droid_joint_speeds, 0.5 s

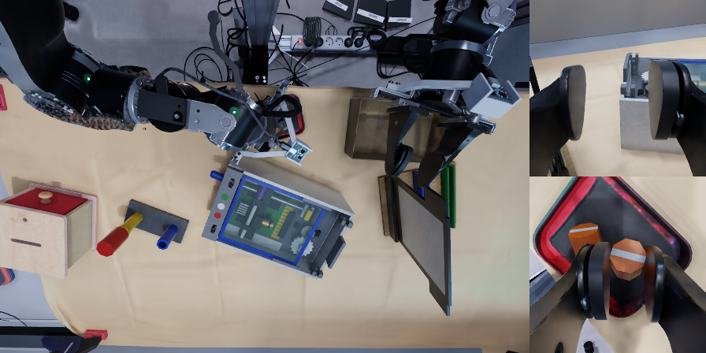R joints 34 20 -76 109 36 -23 -75, 221 12 43, 19 30 -94, 83 -56 0, 21. L joints 37 -32 -4 122 -25 -3 -16, 257 191 214, 95 -26 18, -27 -96 1, 39. Camera 148 1 553, 32 -1 -95, -1 100 -2

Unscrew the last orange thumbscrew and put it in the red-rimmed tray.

[0.00, 0.00, 0.00, 0.00, 0.00, 0.00, 0.00, 0.60, 0.00, 0.00, 0.00, 0.00, 0.00, 0.00, 0.00, 0.55]
